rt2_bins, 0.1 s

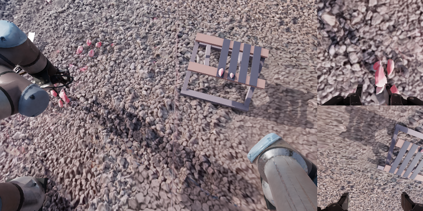R 380 -539 418, 47 2 -88, -2 100 1, 87. L 411 372 70, 0 0 -100, -42 91 0, 39. Camera 66 -5 764, 34 -2 -94, -3 -100 1

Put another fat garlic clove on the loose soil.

0 128 128 128 128 128 128 0 128 128 128 128 128 128 141
